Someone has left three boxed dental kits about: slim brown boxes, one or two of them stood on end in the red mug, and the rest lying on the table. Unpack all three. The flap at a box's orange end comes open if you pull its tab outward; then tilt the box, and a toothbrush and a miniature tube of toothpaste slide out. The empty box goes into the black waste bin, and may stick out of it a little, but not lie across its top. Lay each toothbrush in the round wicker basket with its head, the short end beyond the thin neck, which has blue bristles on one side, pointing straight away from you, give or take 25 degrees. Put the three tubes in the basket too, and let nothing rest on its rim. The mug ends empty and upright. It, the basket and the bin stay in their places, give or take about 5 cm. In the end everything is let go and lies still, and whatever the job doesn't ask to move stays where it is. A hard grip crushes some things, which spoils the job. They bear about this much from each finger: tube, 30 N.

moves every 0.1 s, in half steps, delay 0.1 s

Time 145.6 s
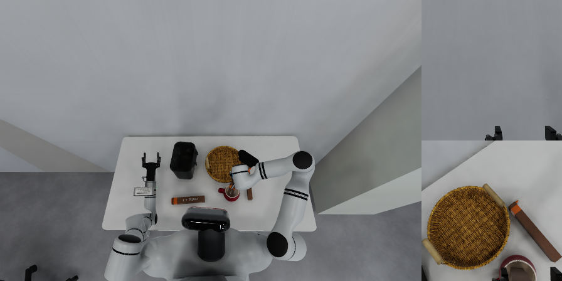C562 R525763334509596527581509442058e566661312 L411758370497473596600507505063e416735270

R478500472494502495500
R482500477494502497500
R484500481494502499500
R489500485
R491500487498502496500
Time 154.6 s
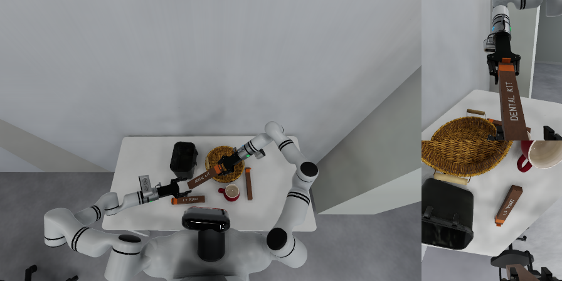C562 R499743338430566473537501407034e576682311 L465748323588531535536501407058e369685266

R498506502 L500510504
R498504502 L502508502502498496500
R500504502 L502512504501498494500
L500514504501496494500
L502508502
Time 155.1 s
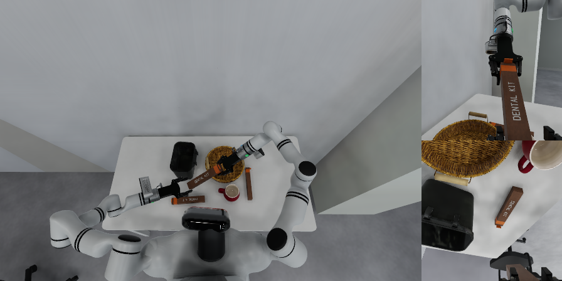C562 R499744338431567473538501407034e575682311 L465751324589527537538501407058e370690265

hold
hold
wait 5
L510504505
L523508510
L544512516
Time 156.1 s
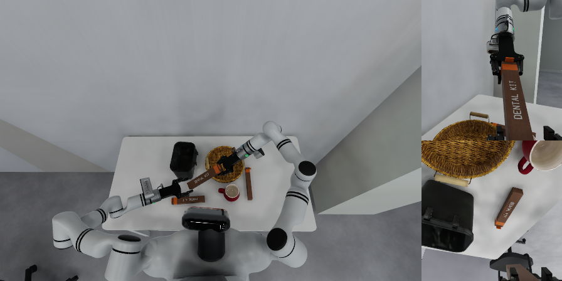C562 R499744338432568473538501408034e575682311 L466752324589526538539500408058e371694265

L558516523500502496500
L562514523
L556514521
L541508513
L525506510
